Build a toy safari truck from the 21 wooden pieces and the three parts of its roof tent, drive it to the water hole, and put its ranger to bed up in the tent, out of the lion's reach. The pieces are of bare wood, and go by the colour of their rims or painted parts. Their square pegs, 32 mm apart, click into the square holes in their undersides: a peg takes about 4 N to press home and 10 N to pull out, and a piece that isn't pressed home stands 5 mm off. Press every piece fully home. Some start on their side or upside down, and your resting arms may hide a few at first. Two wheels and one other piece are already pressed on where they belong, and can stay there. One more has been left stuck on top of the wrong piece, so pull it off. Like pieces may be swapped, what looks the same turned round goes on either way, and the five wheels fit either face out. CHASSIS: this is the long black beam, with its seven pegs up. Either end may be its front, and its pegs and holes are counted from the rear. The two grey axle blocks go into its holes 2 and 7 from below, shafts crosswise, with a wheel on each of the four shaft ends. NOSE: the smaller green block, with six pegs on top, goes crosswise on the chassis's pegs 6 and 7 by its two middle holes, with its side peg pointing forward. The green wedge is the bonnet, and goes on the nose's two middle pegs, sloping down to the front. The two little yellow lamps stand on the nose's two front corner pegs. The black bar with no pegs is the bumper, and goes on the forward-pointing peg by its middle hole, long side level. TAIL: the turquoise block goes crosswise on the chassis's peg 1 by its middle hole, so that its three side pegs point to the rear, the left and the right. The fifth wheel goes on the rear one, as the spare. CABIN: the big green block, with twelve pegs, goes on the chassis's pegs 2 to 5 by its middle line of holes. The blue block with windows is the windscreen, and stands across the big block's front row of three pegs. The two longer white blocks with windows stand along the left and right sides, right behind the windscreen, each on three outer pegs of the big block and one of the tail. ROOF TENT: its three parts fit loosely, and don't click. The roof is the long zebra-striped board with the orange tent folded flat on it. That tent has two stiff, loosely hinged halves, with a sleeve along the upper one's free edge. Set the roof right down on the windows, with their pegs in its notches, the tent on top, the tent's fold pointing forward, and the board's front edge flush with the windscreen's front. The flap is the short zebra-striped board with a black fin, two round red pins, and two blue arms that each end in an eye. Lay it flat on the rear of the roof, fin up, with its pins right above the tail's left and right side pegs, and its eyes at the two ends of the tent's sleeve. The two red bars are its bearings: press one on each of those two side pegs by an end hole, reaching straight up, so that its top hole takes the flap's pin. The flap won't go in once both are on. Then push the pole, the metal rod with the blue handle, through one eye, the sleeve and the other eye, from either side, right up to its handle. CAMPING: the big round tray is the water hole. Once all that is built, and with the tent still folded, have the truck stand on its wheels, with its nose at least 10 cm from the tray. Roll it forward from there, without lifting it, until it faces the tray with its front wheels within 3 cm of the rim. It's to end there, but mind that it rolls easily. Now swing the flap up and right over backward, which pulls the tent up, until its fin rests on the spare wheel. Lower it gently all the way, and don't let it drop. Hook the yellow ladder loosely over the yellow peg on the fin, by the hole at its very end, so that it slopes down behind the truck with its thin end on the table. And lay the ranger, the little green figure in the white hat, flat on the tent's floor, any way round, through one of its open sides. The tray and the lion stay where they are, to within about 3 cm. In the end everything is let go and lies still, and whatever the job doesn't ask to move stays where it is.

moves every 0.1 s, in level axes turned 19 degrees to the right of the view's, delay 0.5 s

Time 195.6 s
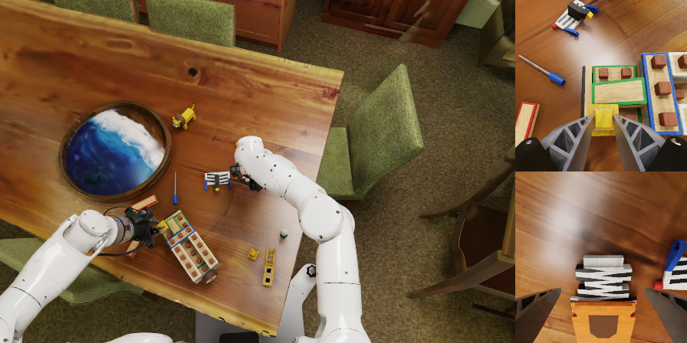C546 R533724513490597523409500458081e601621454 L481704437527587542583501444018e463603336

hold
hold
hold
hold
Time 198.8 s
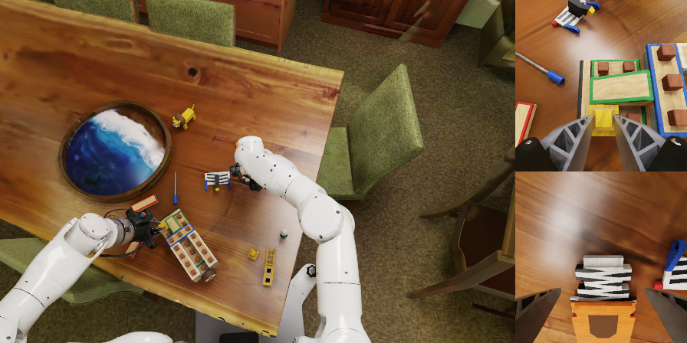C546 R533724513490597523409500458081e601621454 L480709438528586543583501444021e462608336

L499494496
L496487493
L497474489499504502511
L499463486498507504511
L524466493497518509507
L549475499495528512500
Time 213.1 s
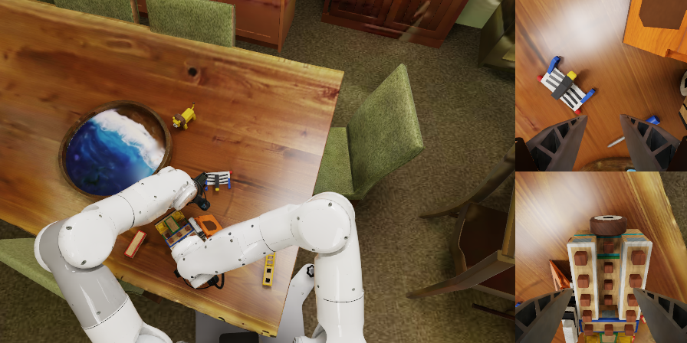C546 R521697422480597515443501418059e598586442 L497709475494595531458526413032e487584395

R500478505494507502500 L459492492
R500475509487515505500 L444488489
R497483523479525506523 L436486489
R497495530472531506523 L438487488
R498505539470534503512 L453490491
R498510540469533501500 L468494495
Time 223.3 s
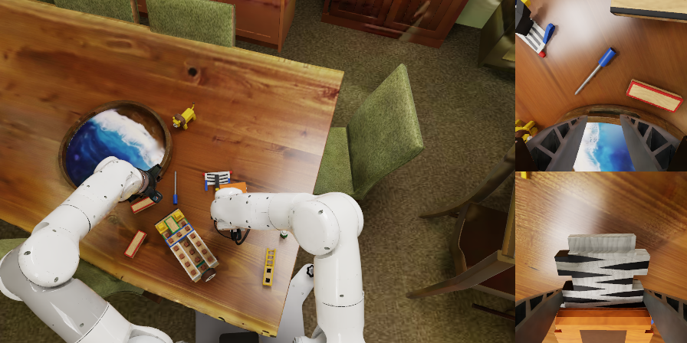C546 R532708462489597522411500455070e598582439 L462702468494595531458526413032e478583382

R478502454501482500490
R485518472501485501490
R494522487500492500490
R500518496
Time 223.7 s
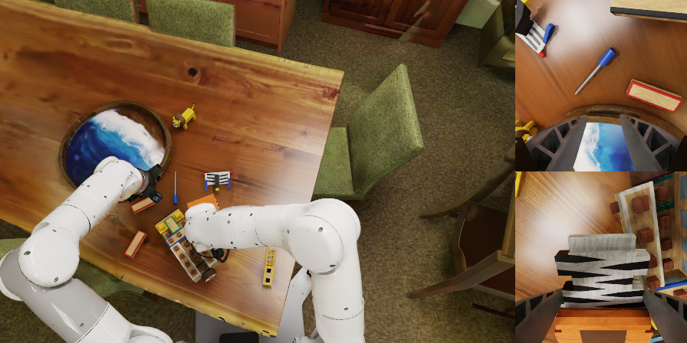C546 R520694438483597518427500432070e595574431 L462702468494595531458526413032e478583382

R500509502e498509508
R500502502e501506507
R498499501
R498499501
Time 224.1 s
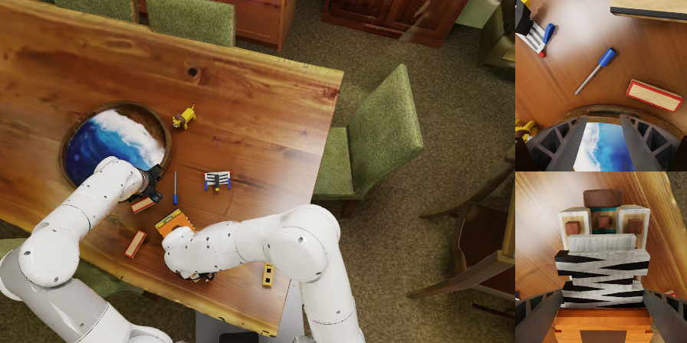C546 R513698424479597515443500418070e589575427 L462702468494595531458526413032e478583382

hold
hold
hold
R500501501
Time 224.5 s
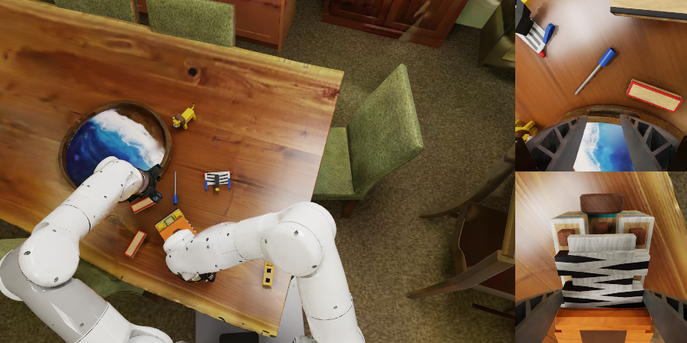C546 R514701424480597515443501418070e588577428 L462702468494595531458526413032e478583382

R500502501500500501490
R500502501
R502503501
R501503501e503507510
R501503500e503508511
R500503498
R500502499
R500502500
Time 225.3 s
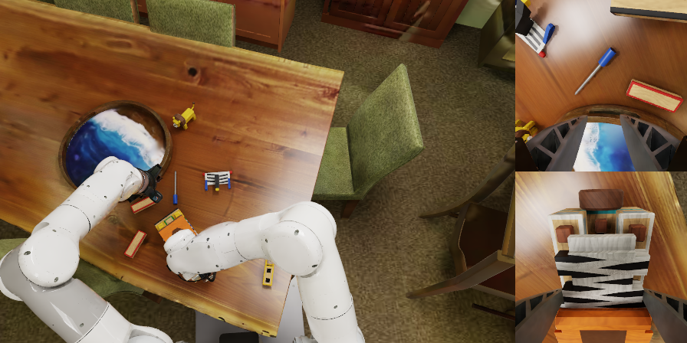C546 R513701424479597515443500418070e588578429 L462702468494595531458526413032e478583382

R501503500
R501504501e502507507
R501504501e502508508
R500503499
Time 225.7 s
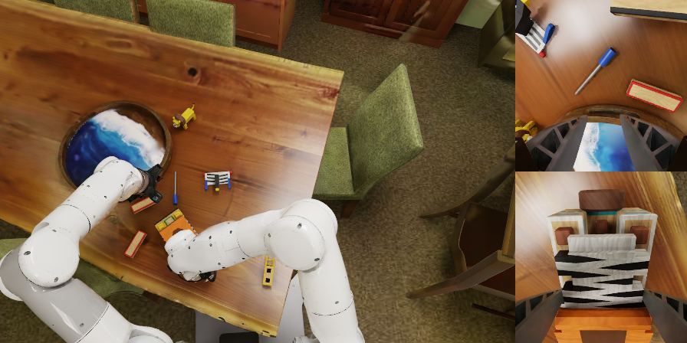C546 R513702424479597515443500418070e588580432 L462702468494595531458526413032e478583382

R499502500
R500502500
R500503500
R500504500e501506506
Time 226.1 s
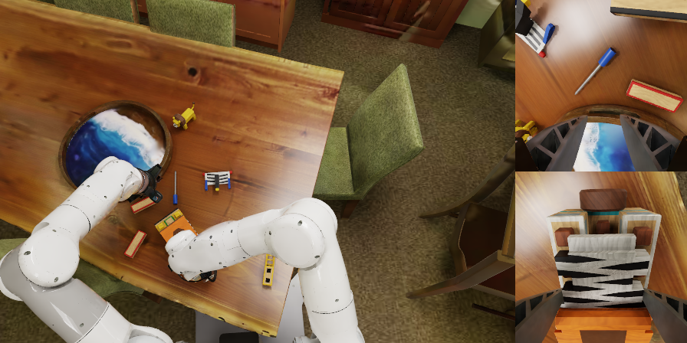C546 R514704425479597515443500418070e588581433 L462702468494595531458526413032e478583382

R501504500e502507507
hold
hold
hold
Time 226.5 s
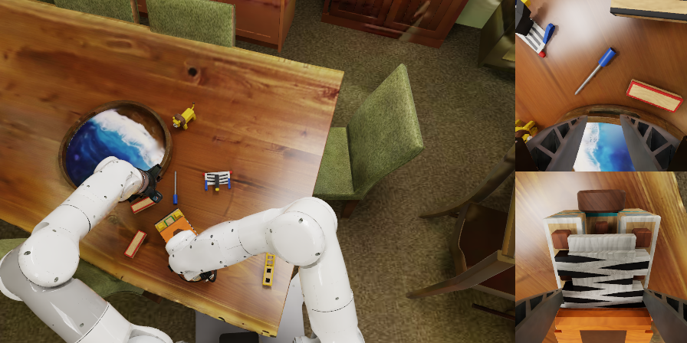C546 R513704424479597515443500418070e588583434 L462702468494595531458526413032e478583382

hold
hold
R500500500500500501514 L506502504500502501500
R500500500500500501508 L512505508500504502500
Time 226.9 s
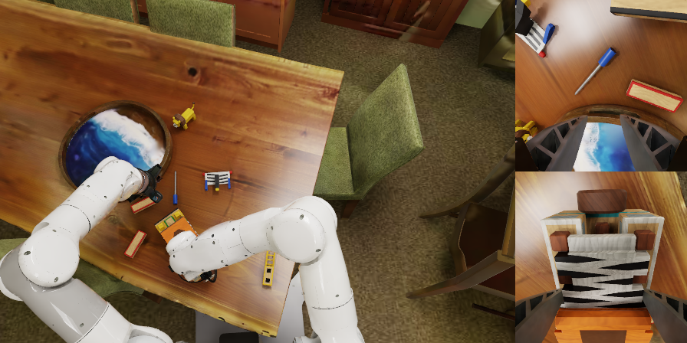C546 R513705425479597515443500418070e589584435 L462702468494595531458526413032e478583382

R502493499 L527510517500511505500
R504486497 L538515523500517508500
R511475502499505500500 L548519528500522510500
R518469505498511499500 L550520530500524512500
R531476523497518499500 L552521531499525513500
R542488538496522500500 L551520533499524513500
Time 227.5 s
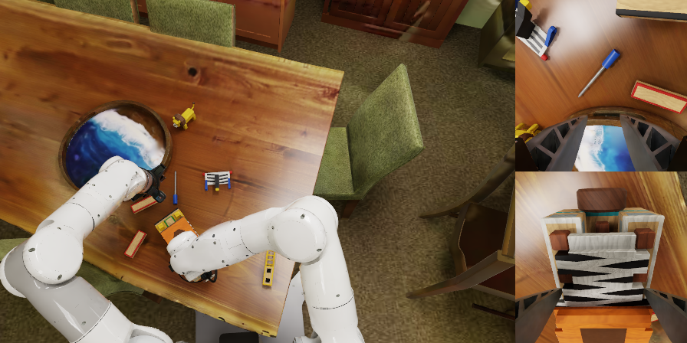C546 R514703424478596515443499418078e591582435 L468705473492594532447523418032e482584388

R550498547496523499500 L546518531499521511500
R550502546496522499500 L542516528499519510500
R549504547497521499500 L529511520499512507500
R548505547497521499500 L520507513500507504500e511511510
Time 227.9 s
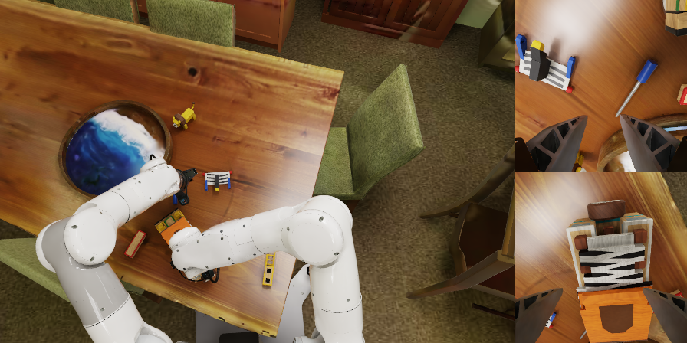C546 R521693428481597514431497428078e600578437 L486712484488593534423513438032e491587400

R548506547497520499500 L507502507500503502500e502506504
R548506547498519499500 L504501502
R547505548498519499500 L501499502
R547505548498518499500
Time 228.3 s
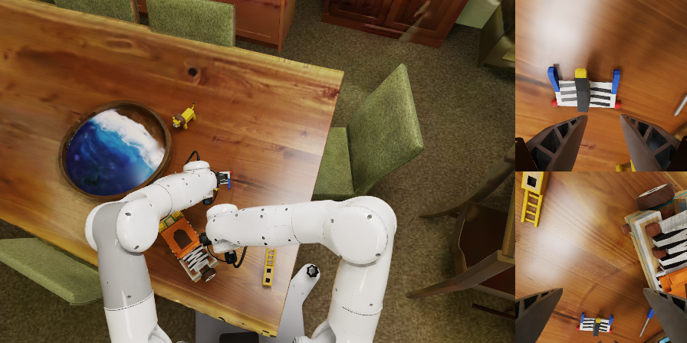C546 R540693447486598515411494454078e617577441 L503719494484592536408500460032e503592411

R544505545499517499500e523504498
R542504542500515499500e519503498
R530502530500510500500
R520501520500506500500
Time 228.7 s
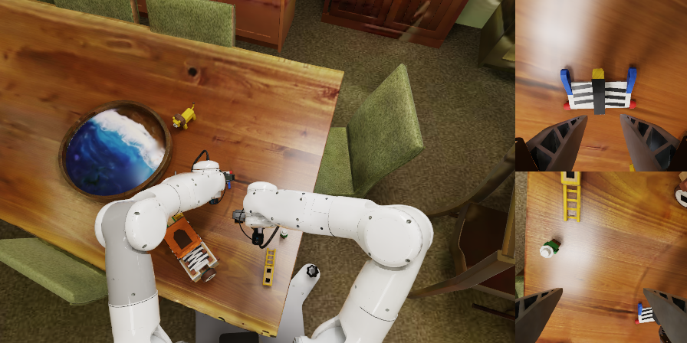C546 R559695467491599514402494481078e632579443 L504719496483591537407499462032e505594413

R509500509
R504500503
hold
hold
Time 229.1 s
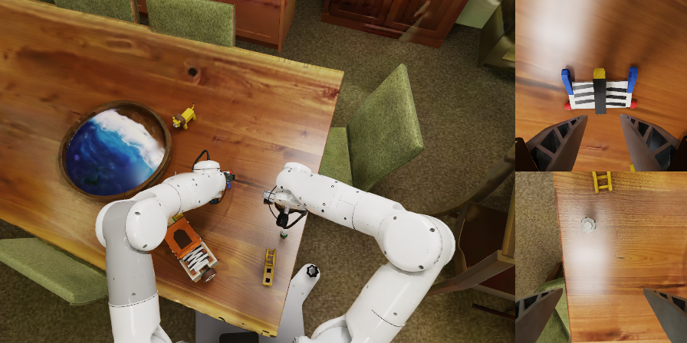C546 R576696484495599514400494502078e640582443 L504719496483591537407498462032e505594413

hold
hold
hold
hold
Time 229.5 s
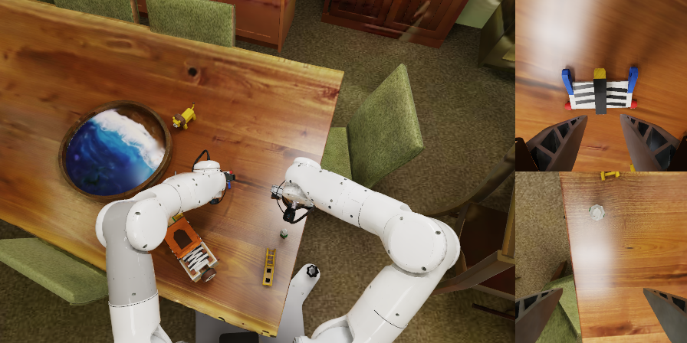C546 R577696485495599514400494503078e642582443 L504719496483591537407498462032e505596414

hold
L500508501501500499500
L501515503502499499500
L499522503
L498525505
L498521504
L498514503
L498505503500501500473
L498501501500501500473
L498499502501500501486
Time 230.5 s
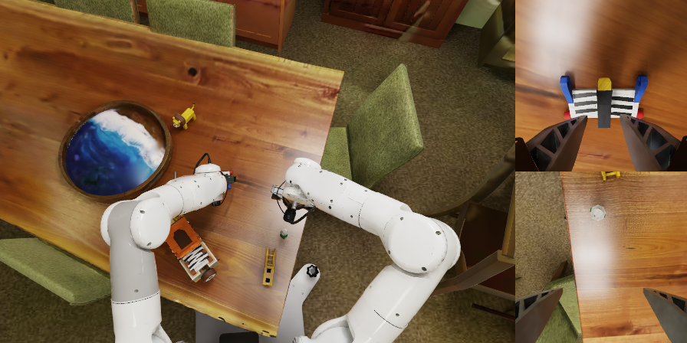C546 R577696485495599514400494503078e642582443 L505729497484591538408500461032e506601416

L498499501501500501493
L500500499500500500493
L500500499500500500493
hold
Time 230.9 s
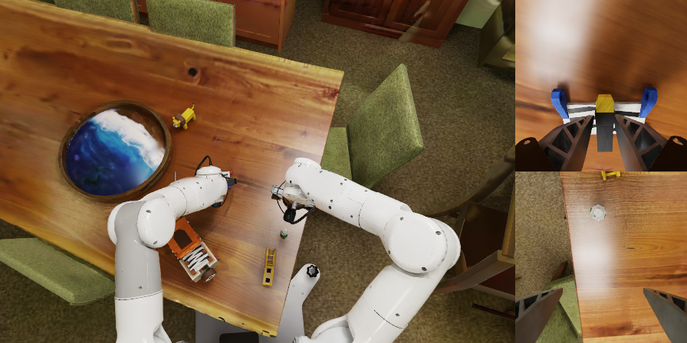C546 R577696485495599514400494503078e642582443 L505732498485591538408500462013e506604417

hold
hold
hold
L499491500
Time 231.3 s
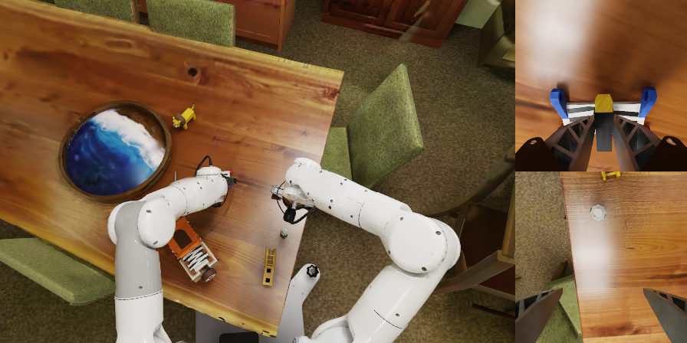C546 R577696485495599514400494503078e642582443 L505731498484591538408500462014e506603417

L499483500
L500468493496512503490
L503458484491524505490
L502451470490535507490
L504454453488543507490
L505460441488545506490
L505462439489545505490
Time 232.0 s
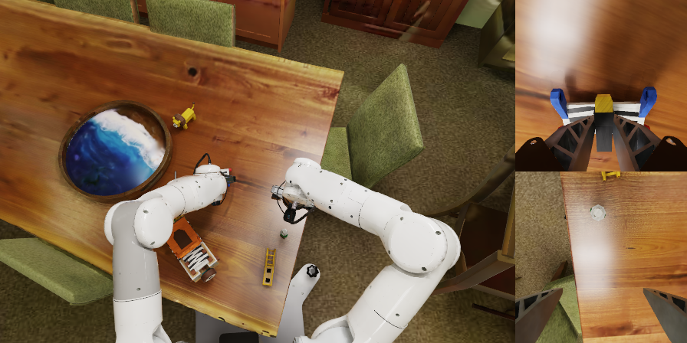C546 R577696485495599514400494503078e642582443 L505725496486592537405497469014e506597414

L506467435490545503490
L507469436492546502490e488472454
L507473435493546501490e488477454
L508475436495546499490
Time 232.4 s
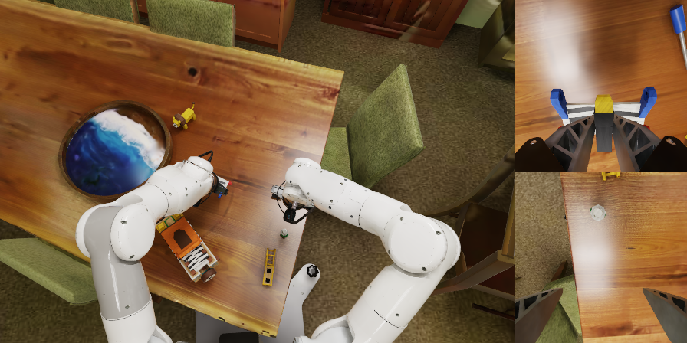C546 R577696485495599514400494503078e642582443 L507704480496596528406487531014e504578401

L507480437496547497490
L507484440497547496490
L507493447499545494490
L507500453500544493490
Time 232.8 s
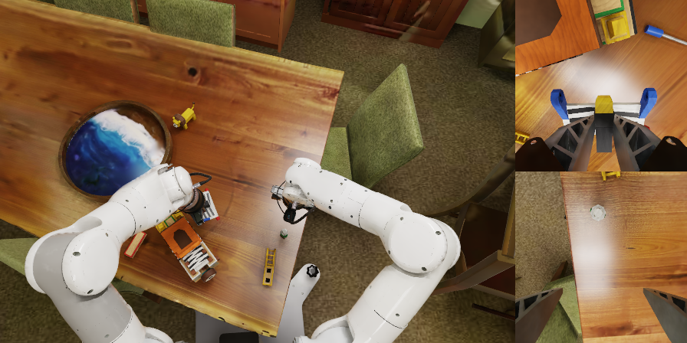C546 R577696485495599514400494503078e642582443 L510691454507599514450491586014e500565383

L506511469501535494490e486508496
L505518486502526494490e487511509
L504518496500513497490
L503514504
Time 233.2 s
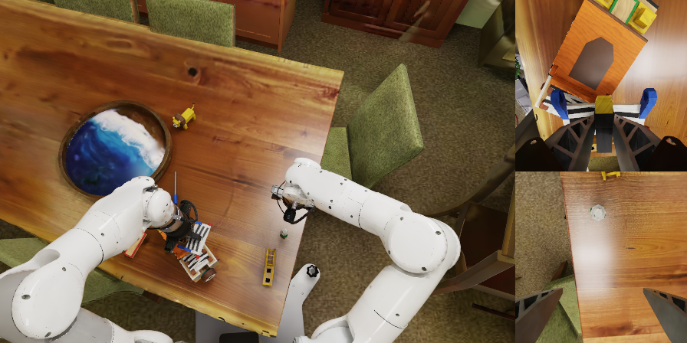C546 R577696485495599514400494503078e642582443 L514684429519598501519495598014e495562369

L501507505
L500502502
L500500502
L500500502
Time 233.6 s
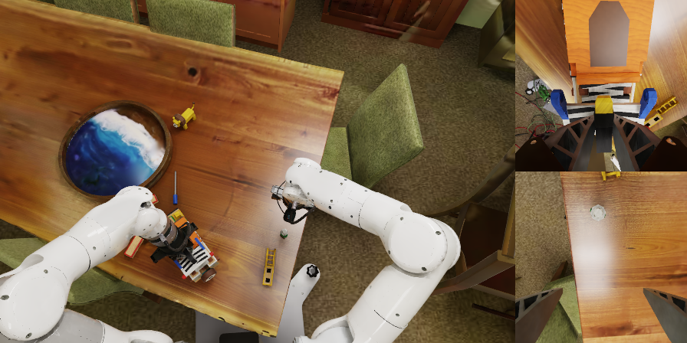C546 R577696485495599514400494503078e642582443 L516690420526596493555491583014e489565367

hold
hold
hold
hold
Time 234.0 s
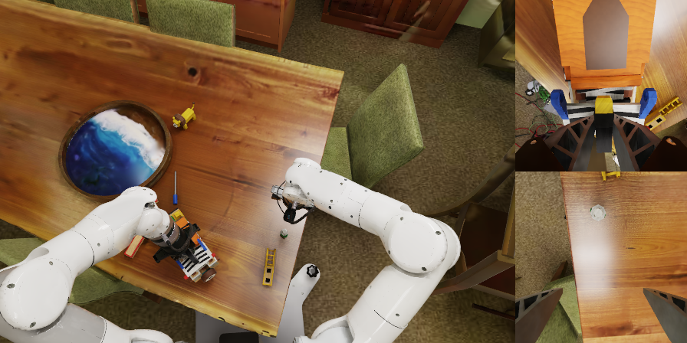C546 R577696485495599514400494503078e642582443 L516692421525596493555491583014e489566370

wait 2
L499500501500500499490
L499501502499500497490
L499502501
L499503500
L500503500
L500503500
L500503500
L500503500
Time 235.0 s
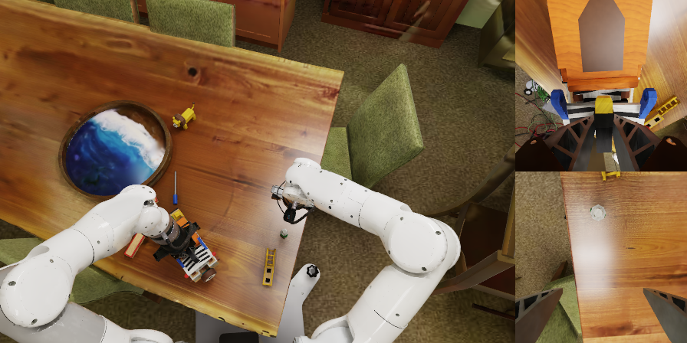C546 R577696485495599514400494503078e642582443 L516692422527596493555491583014e488567370

L500504500
L500503500
L501502501
L502501502
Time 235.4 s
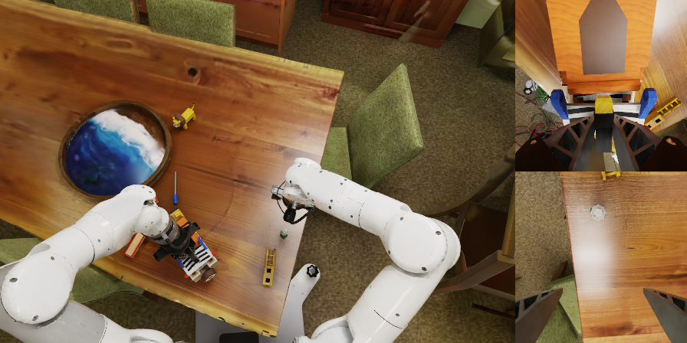C546 R577696485495599514400494503078e642582443 L516693422528596492555491583014e488567371

L502500503
L501501503498500502490
L501503501496500503490
L501503500495500503490
